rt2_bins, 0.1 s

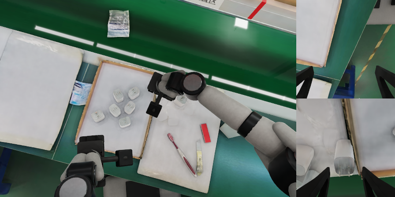R 532 -67 75, 15 -10 -98, 49 87 -1, 47. L 302 179 148, 0 0 -100, -100 1 0, 89. Camera 304 88 796, 26 -13 -96, -10 -99 11

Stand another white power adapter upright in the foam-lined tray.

0 128 128 125 128 128 128 123 128 128 128 128 128 128 3
